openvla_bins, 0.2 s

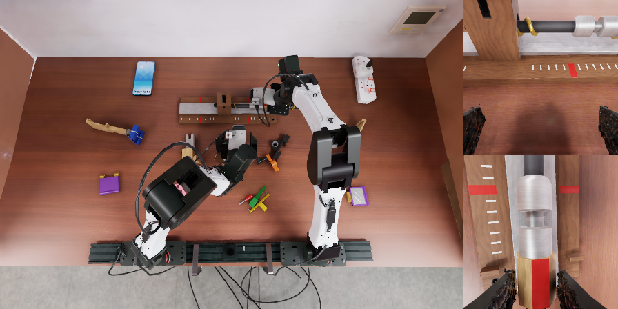R 137 -178 940, -26 4 96, 4 -100 5, 29. L 21 -68 932, 7 -72 69, 100 4 -6, 88. Camera 903, 0 -31 -95

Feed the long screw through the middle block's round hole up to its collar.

129 124 129 127 126 121 0 128 128 128 128 128 128 255
